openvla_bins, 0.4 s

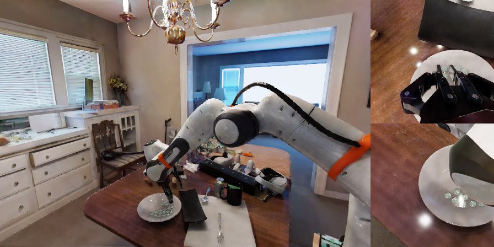R -80 400 946, 24 91 34, 37 24 -90, 26. Camera 621, 0 -98 -20

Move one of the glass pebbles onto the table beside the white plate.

129 133 128 128 128 128 74
